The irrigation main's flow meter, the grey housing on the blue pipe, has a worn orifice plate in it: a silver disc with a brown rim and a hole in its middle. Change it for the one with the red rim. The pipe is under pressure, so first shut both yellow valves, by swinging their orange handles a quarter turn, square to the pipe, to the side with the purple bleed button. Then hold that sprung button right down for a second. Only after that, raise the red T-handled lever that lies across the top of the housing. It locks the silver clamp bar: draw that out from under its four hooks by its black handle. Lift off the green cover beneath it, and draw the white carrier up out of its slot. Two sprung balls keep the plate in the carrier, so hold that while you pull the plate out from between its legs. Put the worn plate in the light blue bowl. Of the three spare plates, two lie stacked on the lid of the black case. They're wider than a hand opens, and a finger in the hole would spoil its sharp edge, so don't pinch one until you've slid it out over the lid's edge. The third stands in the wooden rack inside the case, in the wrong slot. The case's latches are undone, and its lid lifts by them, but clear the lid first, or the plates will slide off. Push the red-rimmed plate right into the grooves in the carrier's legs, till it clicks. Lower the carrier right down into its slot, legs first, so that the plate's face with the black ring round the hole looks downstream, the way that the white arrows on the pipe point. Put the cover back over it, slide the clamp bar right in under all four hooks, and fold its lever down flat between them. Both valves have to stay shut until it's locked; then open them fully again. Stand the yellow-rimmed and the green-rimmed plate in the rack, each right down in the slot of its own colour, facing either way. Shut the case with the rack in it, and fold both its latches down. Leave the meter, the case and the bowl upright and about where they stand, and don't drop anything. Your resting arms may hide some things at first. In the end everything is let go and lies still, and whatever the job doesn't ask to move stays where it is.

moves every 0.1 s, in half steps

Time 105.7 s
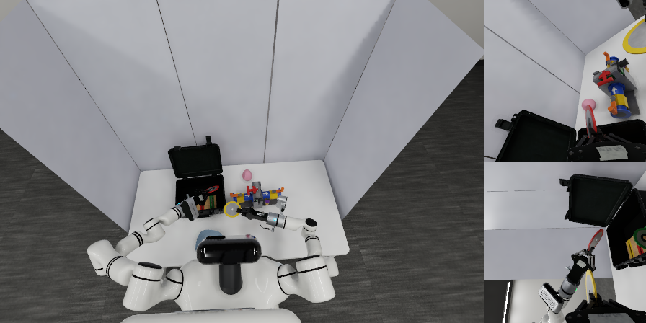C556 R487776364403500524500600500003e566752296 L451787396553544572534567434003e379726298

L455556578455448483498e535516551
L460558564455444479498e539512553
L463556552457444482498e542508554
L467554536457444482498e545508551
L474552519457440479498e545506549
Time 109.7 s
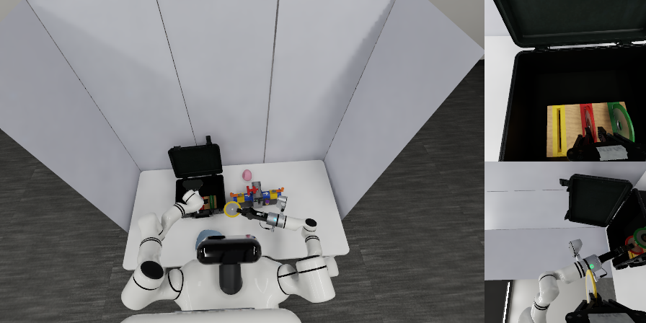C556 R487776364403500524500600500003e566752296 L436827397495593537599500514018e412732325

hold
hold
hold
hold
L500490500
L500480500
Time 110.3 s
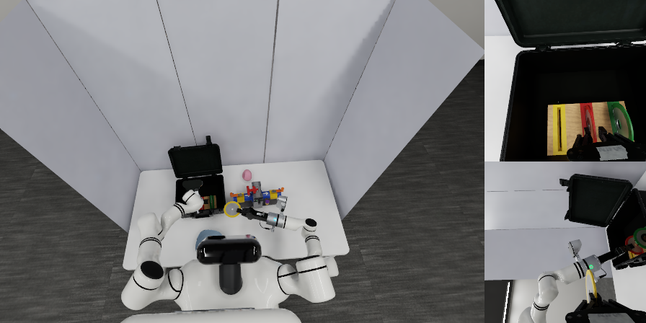C556 R487776364403500524500600500003e566752296 L436825397494593537599501514019e412731325

L500474500
L500474500
L502476499
L500476497
L501474494
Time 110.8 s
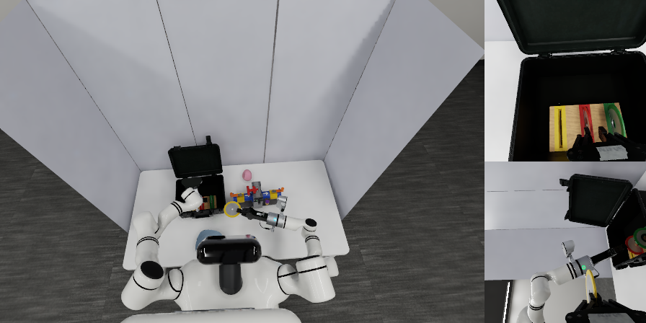C556 R487776364403500524500600500003e566752296 L436819396494593537599501514019e409729325

L500474493
L501476492
L502476493
L502476493
L500476493
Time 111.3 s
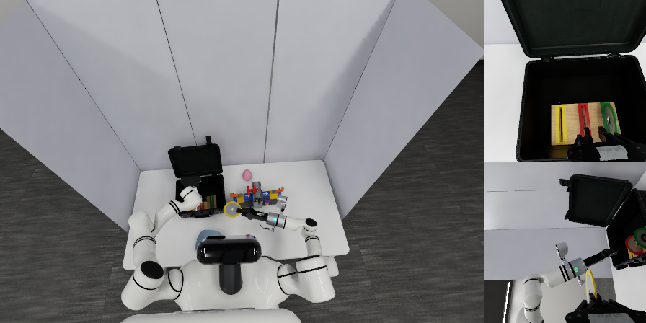C556 R487776364403500524500600500003e566752296 L437813394494593537599501514019e406727325

L499486496
L499496498
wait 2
L501500502e496500498
L504502505502504499500e495502496
L505502511506512498500e492504493
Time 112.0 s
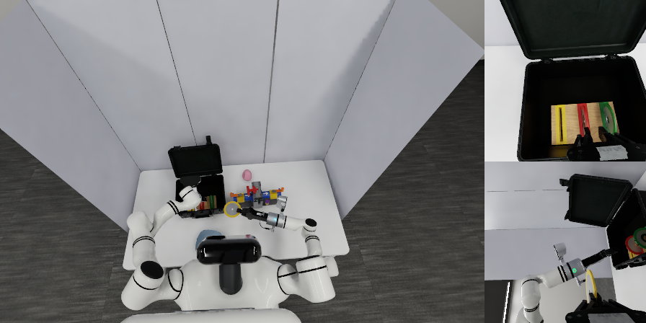C556 R487776364403500524500600500003e566752296 L437812394496592538599500511019e404727325

L506504515507518500500e487506489
L504508519508522501500e487506489
L509508523513528501500e485508486
L509508523517532503500e483510483
L512506523518536504500e481510481
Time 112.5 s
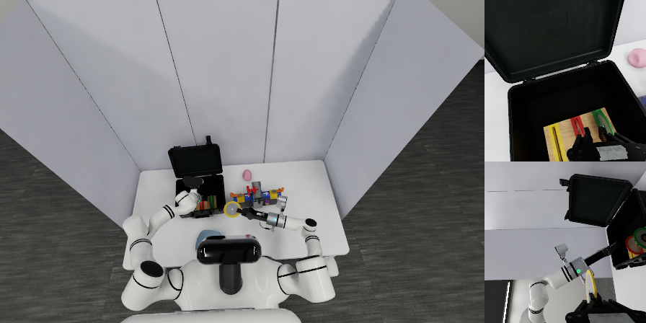C556 R487776364403500524500600500003e566752296 L439814400505587548599502485019e400729321

L515504524519540506500e483510480
L517500523522542506500e481510477
L517498517525544507500e478510474
L521496512529546509500e476510471
L525492507530548510500e478512469
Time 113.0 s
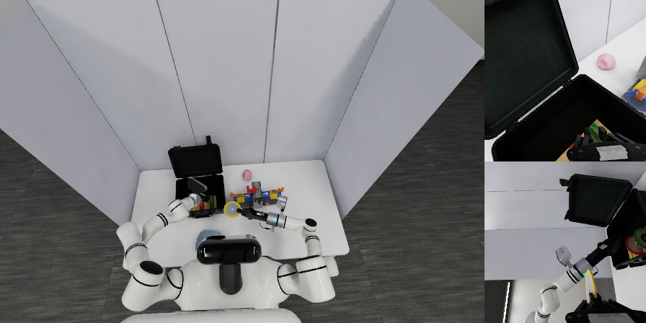C556 R487776364403500524500600500003e566752296 L445813404522576561583518448019e395732315

L527488500531548512500e479512468
L530484493535548511500e477510465
L531480482538550514500e476508463
L531476475539548513500e477508462
L534470468539546513500e479508461
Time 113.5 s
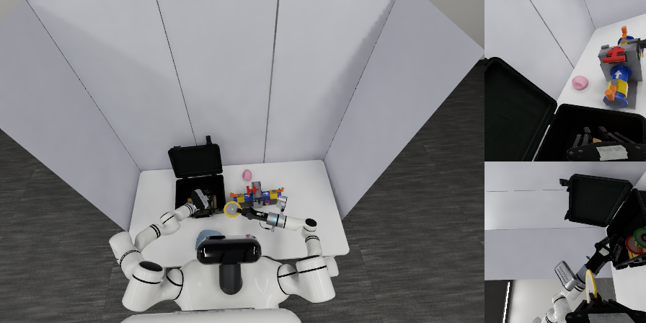C556 R487776364403500524500600500003e566752296 L453807401544558569549549428019e389734306

L534468458542544514500e479506461
L533464451543542511500e480506460
L533462444543540511500e482506459
L531458438547538513500e483504460
L530456433544534510500e484502462
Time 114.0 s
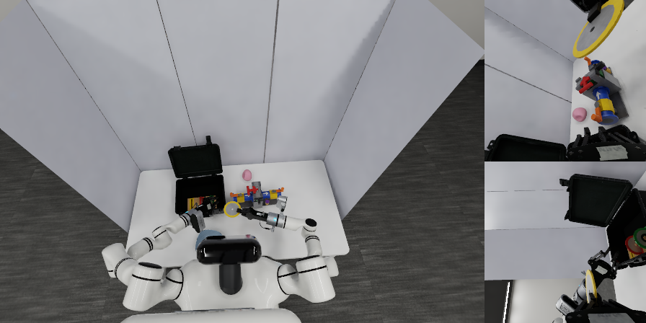C556 R487776364403500524500600500003e566752296 L462797387564536568515581444019e385735296

L525454432541528505500e486500463
L524452431542526504500e487500465
L520454429540522503500e490500465
L515454432537520503500e489498468
L513456436534518502500e492498472
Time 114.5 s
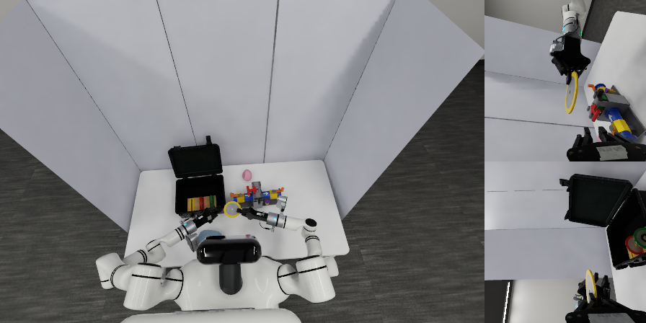C556 R487776364403500524500600500003e566752296 L468785369577514562501597476019e382735287

L509458441533514501500e494498475
L508464447527510500500e493498478
L504468455522508499500e496498481
L504472465517506500500e497498485
L503482473514504499500e497500490
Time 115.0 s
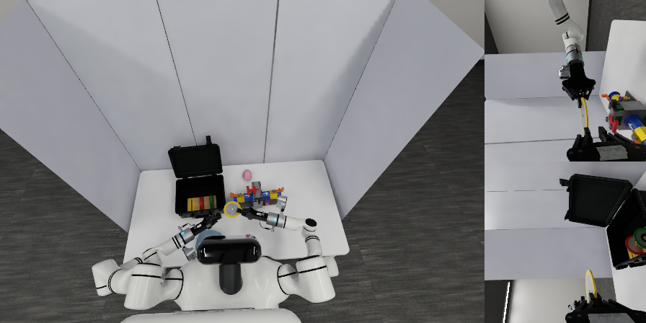C556 R487776364403500524500600500003e566752296 L469776358582502557499600498019e380735282

L501490484506502498500e501500494
L501498494e500500497
L500498497
hold
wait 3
L508500507
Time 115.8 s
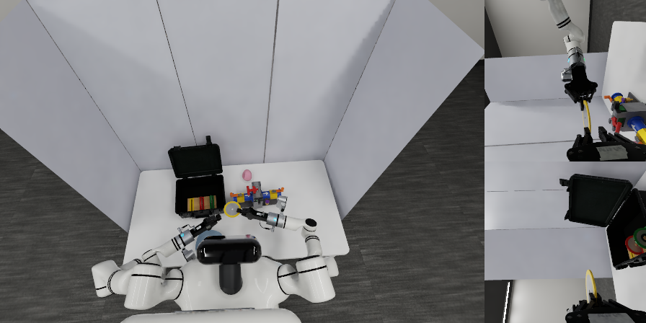C556 R487776364403500524500600500003e566752296 L469776356583500556500600499019e380735282

L515500511
L519498513
L519498513e505502526
L521498515e506500528
L521498515
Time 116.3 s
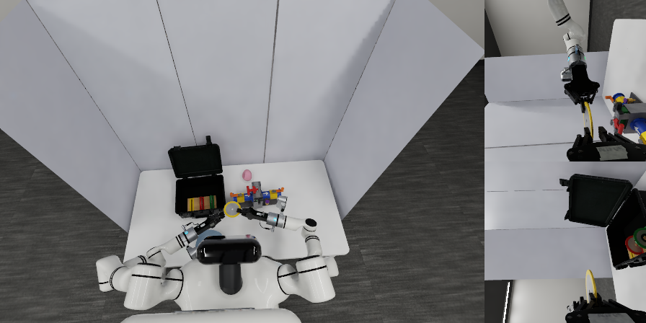C556 R487776364403500524500600500003e566752296 L474776359582500557500600499019e382736286

Re512494503 L519498513
Re512494503 L519500513
R506500505 L517498513
L514498512
R498502497 L508500507
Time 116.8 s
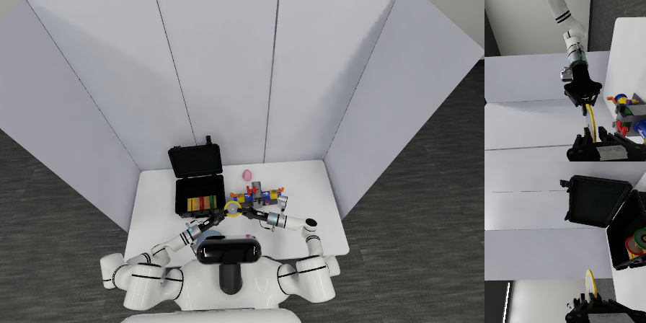C556 R487776364403500524500600500003e567752297 L478776362583500556500600499019e384737288

L502500503
L501500502503500500480
L501498502503500500480
L501498502500500500490
hold
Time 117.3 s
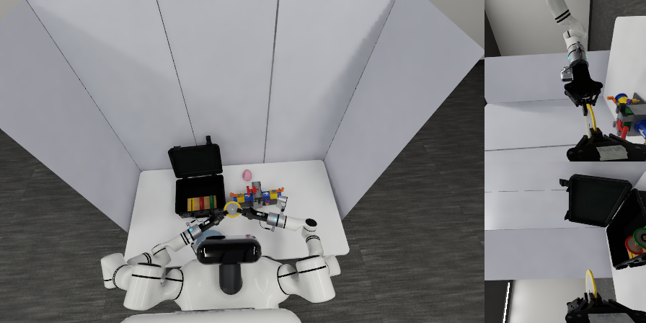C556 R487776364403500524500600500003e568751297 L478776362583500556500600500003e384737288

hold
hold
R499500498500500500520
R499500498500500500520
R500498500500500500515
hold
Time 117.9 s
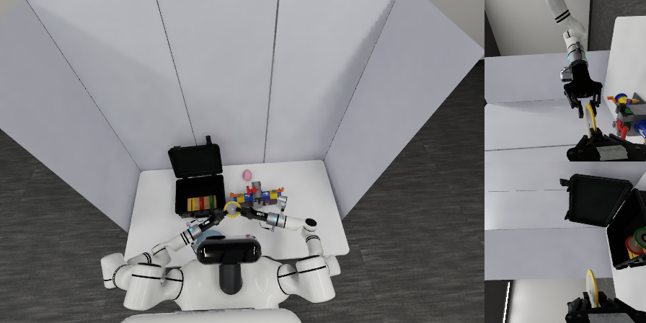C556 R487775364403500524500600501021e568751297 L478776362583500556500600500003e384737288

hold
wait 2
R510502497
R519502496
R518500497
R515500497
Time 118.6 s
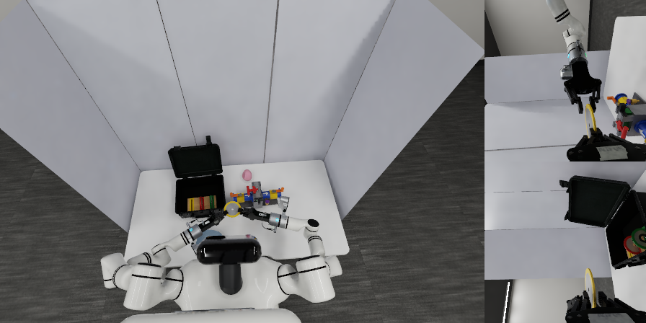C556 R490776363403500524500600500021e569751296 L478776362583500556500600500003e384737288

R516498495
R518498497
R516496498
R513494498e517492500
R513492498e517492500
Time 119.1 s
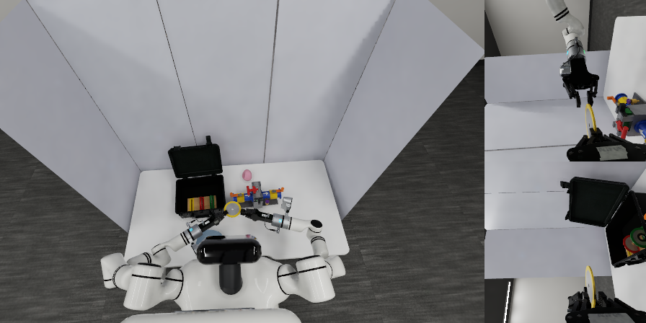C556 R493775362403500524500600500021e572750295 L478776362583500556500600500003e384737288

R516494501
R510494500500500500505
R509492498500500500505
R507492500
R507494500
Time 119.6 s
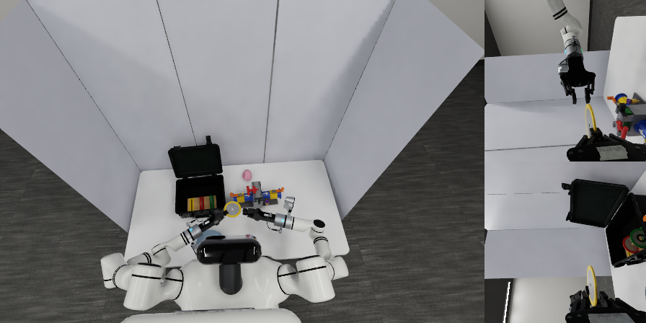C556 R495773361403500524501600500025e574749294 L478776362583500556500600500003e384737288

R507494500
R507494500
R504494499
R504496499
R504496499
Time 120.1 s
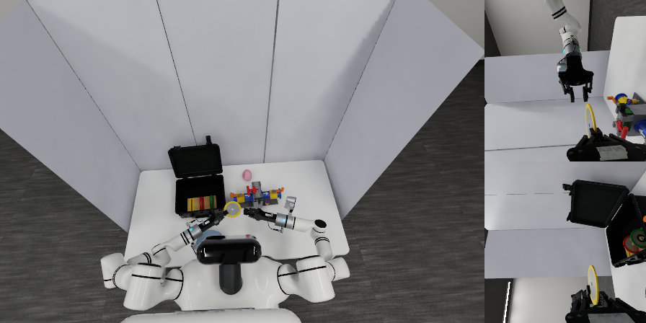C556 R496772361403501524501600500025e574749294 L478776362583500556500600500003e384737288

R506496501
R506494501
R504494499
R504494499
R504496499
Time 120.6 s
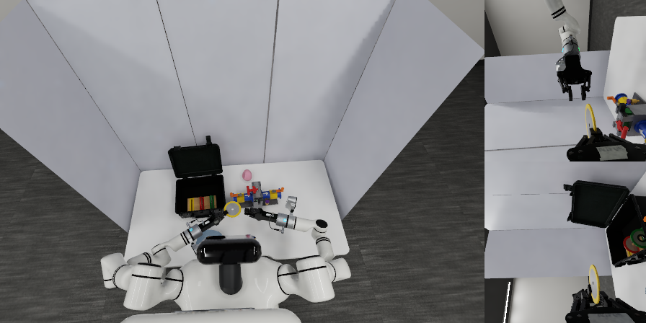C556 R497772361403501524501600500025e575749293 L478776362583500556500600500003e384737288

R504496499
R504496499
R506494501
R503496500
hold
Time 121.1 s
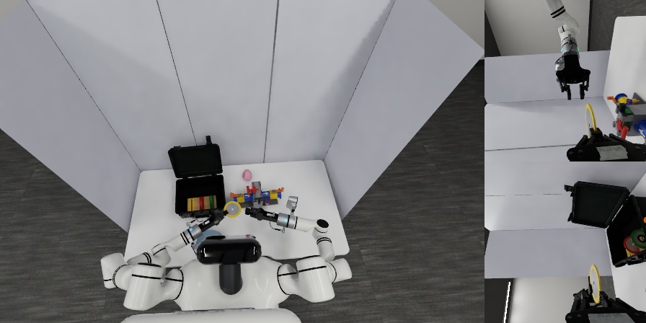C556 R498771361403501524501600500025e576749293 L478776362583500556500600500003e384737289

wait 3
L500502503e501500502
L498508511496498501498e502500506
L497518522488496501498e503500508
L493526535481494501498e504502509
L489534545478490501498e507502512
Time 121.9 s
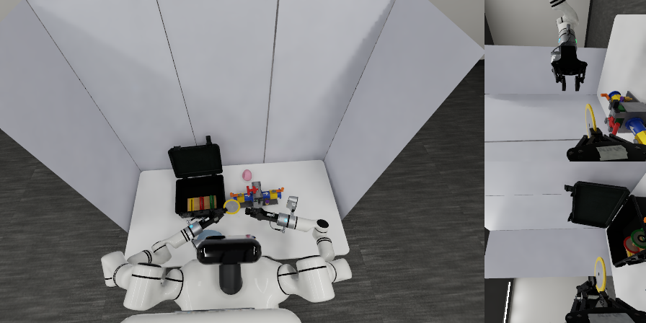C556 R498771361403500524501600500025e576749293 L476780368580507559500599489003e384737290

L485540553474486502498e509502516
L481544561468484501498e507502517
L474546569464480499498e510502520
L468550571462476498498e511502522
L459552572460472497498e512502523
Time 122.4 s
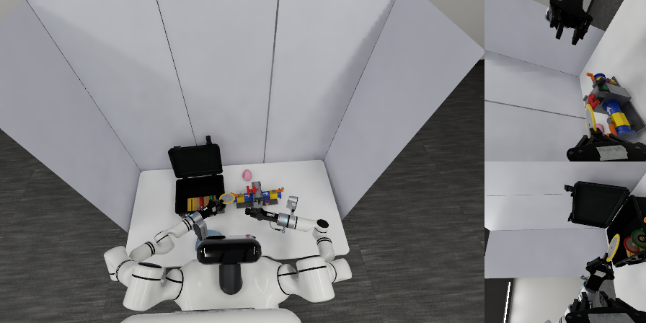C556 R498771361403500524501600500025e576749293 L469792385569526568506591458003e387738295

L452550573459466495498e513502525
L448550571457462492498e513502525
L444546566455460489498e516502525
L438544561456456488498e516500525
L433542551458452486498e518502524
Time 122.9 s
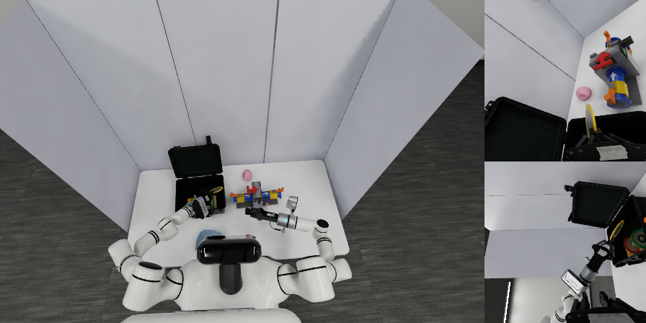C556 R498771361403500524501600500025e576749293 L453804403545550574537565434003e390737302

L436540537455448483498e518500524
L435534530459448485498e517498527
L438530521463446483498e519498526
L440528509463446483498e519498526
L443526497464446482498e518496524
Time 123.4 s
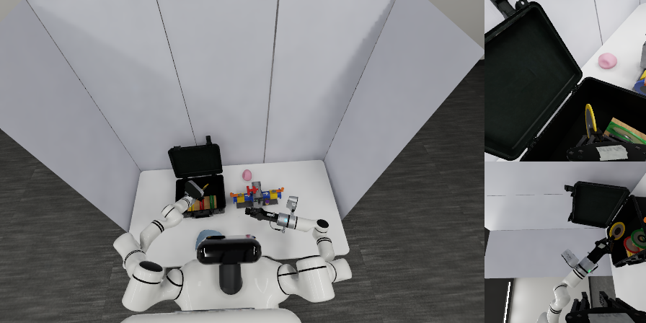C556 R498771361403500524501600500025e576749293 L436812408519571568578531446003e395737308

L452522488467446482498e517496523
L456520480468448484498e518498521
L464514474471450484498e517498520
L469512468473452487498e516496518
L475510466475456489498e516496518
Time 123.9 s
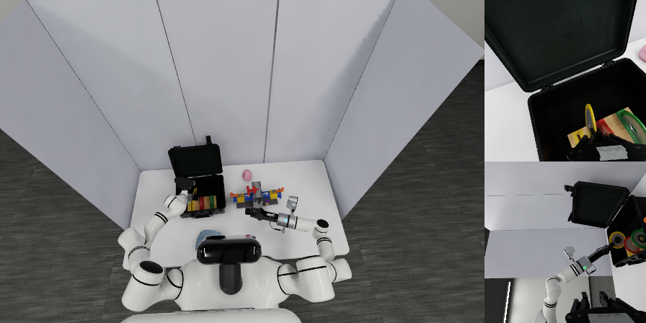C556 R498771361403500524501600500025e576749293 L425816402502586552598507484003e399736313

L480506465478460491498e515498514
L485504466481464491498e511498512
L490504470485472493498e509498508
L492502476489478495498e508498507
L495502479490484497498e506500505
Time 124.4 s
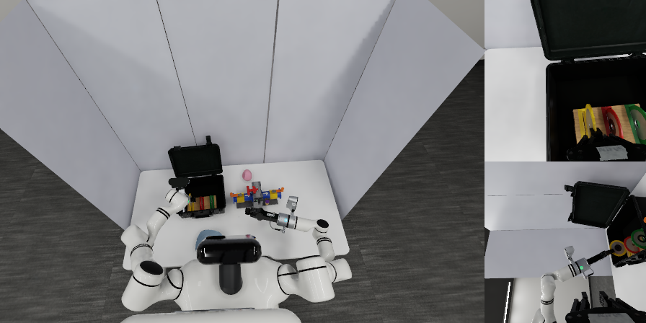C556 R498771361403500524501600500025e576749293 L422816395495592539599500511003e401735316

L499500488493492498498e505500504
L502500496e504500502
hold
hold
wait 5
L500512500
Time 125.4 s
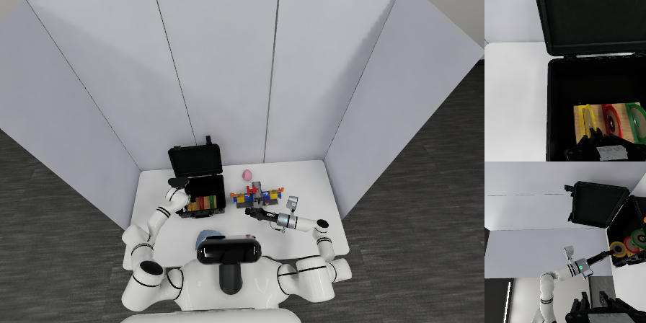C556 R498771361403500524501600500025e576749293 L422817394495593537599500514003e402735316

L500520500
L500518500
L499514498
L499512498
L499512498
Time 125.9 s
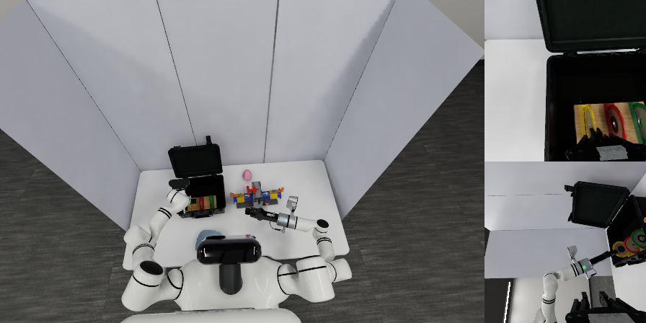C556 R498771361403500524501600500025e576749293 L422820394495593537599500514003e403736316

L500516500
L500520500
L500522500
L500520500
L502518499
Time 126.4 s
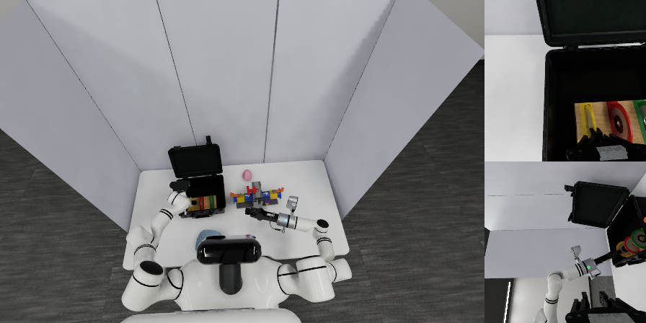C556 R498771361403500524501600500025e576749293 L422825394495593537599500514003e405737316

L500516500
L500510500
hold
L500502500500498500518
L502502499500498500518
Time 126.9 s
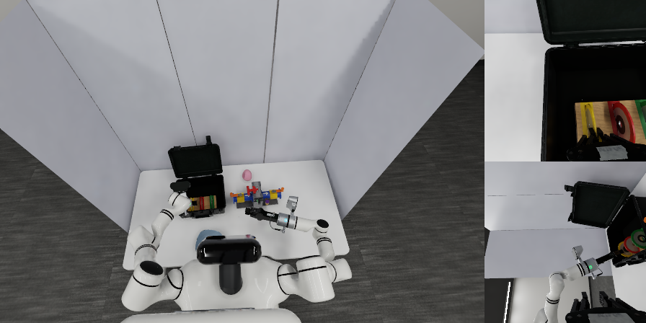C556 R498771361403500524501600500025e576749293 L422826394495593537599500514011e406738316

L502500499500500500513
hold
hold
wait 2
L498490501
L498480501
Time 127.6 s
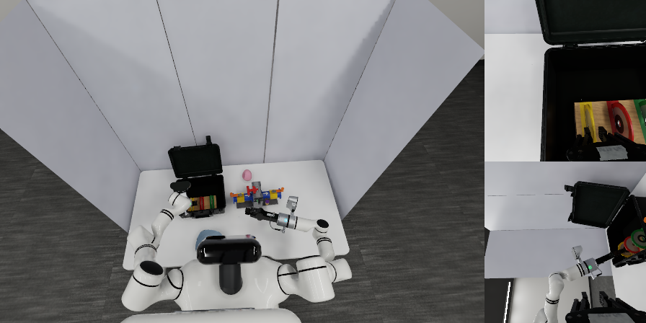C556 R498771361403500524501600500025e576749293 L422825394495593537599500514019e405738316

L498474501
L500474500
L499476498
L499476496
L499474496
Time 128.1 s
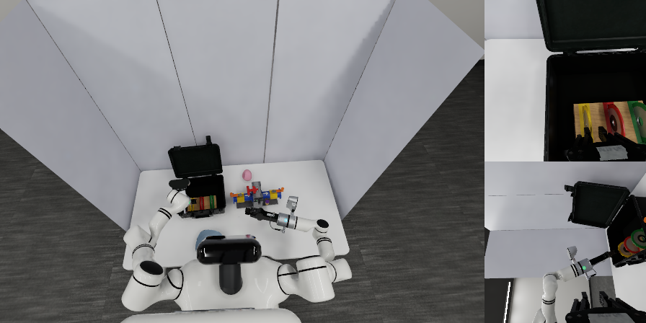C556 R498771361403500524501600500025e576749293 L422819394495593537599500514019e403736316

L500476493
L500476493
L500476493
L500476493
L500476493
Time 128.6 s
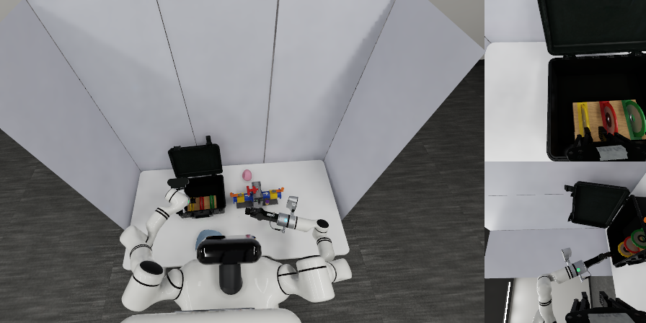C556 R498771361403500524501600500025e576749293 L422813392495593537599500514019e400735315

L499486496
L500494500
hold
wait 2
R495502496499496498500e500498507
R477510489495486494500e499496523
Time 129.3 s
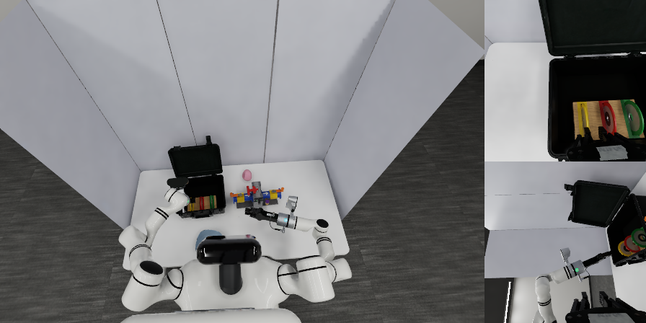C556 R497771360402501522501600499025e575748295 L422812391495593537599500514019e400735315

R455524479490474483500e496490542
R440536469489466471500e495484558
R440548465492460462500e490478571
R449558471495460452500e484470583
R463564483497462442500e477462591
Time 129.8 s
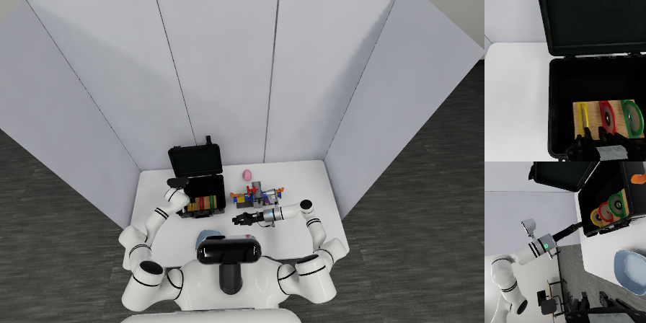C556 R484784352406534489535594492025e573743310 L422812391495593537599500514019e400735315

R481564504506468436500e471452593
R497558530513476433500e465446590
R510544557522484435500e460440584
R515524578528492440500e456438575
R514502594534498448500e456438562
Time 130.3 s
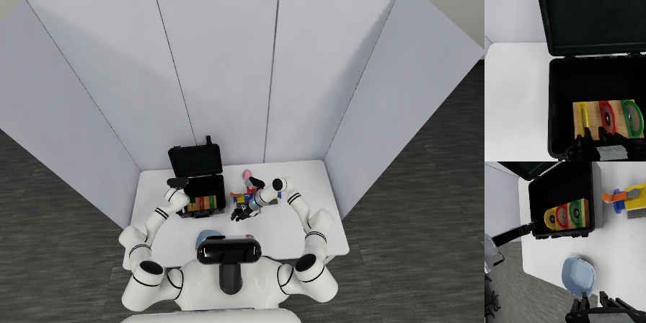C556 R484796362442580486580559508025e563730331 L422812391495593537599500514019e400735315

R511486599536500458500e458442551
R506474592534502468500e464448539
R503472572528504477500e471460528
R500478544518502487500e483476515
R500490520506500495500e492488506
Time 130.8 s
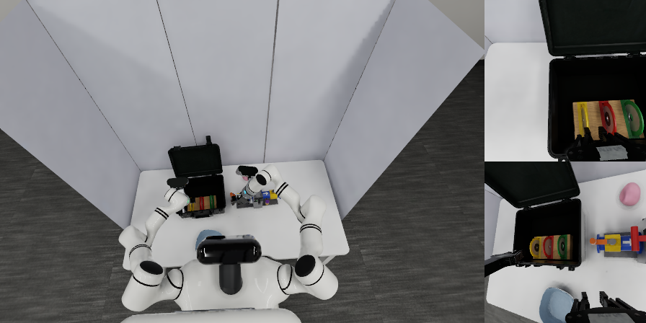C556 R485791379461592506591538517025e556720339 L422812391495593537599500514019e400735315

R503498508
R504500505
hold
hold
R503508510505500496500e498500501
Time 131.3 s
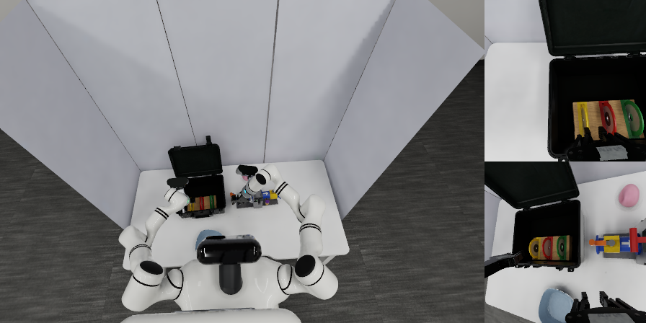C556 R486792380462592506591537517025e556720339 L422812391495593537599500514019e400735315

R509532533515504489500e493500500
R512556561527506483500e484504502
R507564581540500480500e476506501
R495556588549492482500e471506501
R477542581553482484500e467506499
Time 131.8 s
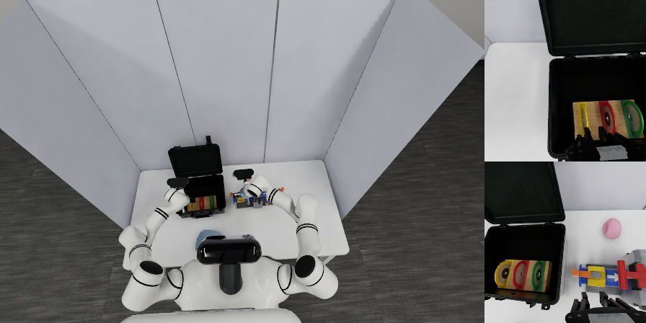C556 R488806398476590536596515526025e551721339 L422812391495593537599500514019e400735315

R456526565549472489500e467506499
R442516540541466495500e470506500
R444510519530468498500e477504499
R461504504518478497500e484502499
R480500500507492500500e490502500
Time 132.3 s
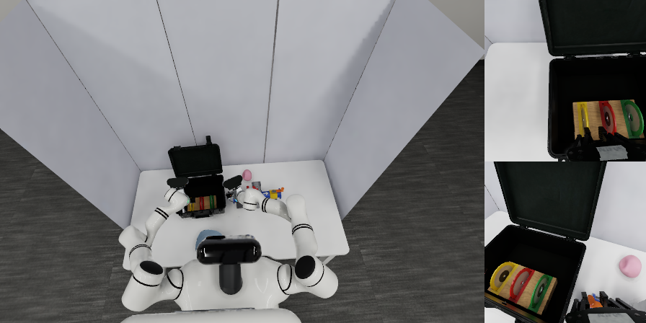C556 R478810405470579553587500549025e546722339 L422812391495593537599500514019e400735315

R493500500
hold
hold
hold
R500508503
R500518503
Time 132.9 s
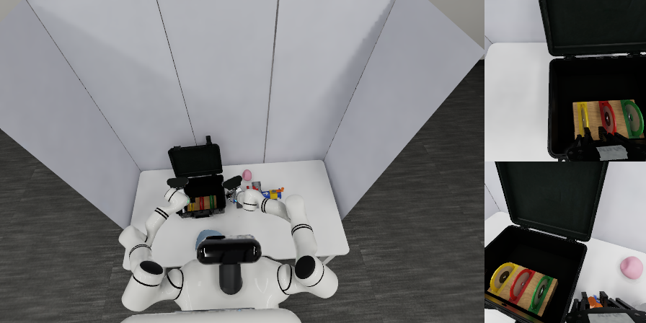C556 R477811406470578554587500549025e545722339 L422812391495593537599500514019e400735315

R498522501
R497524500
R500524500
R500524500
R500524503
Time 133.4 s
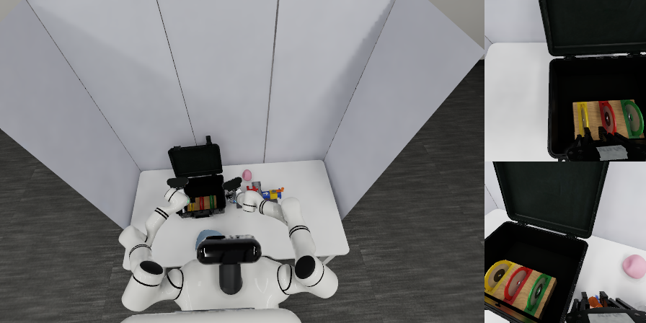C556 R477816407470578554587500549025e542725337 L422812391495593537599500514019e400735315

R500524503
R499522498
R495518496
R498510497
R500504497
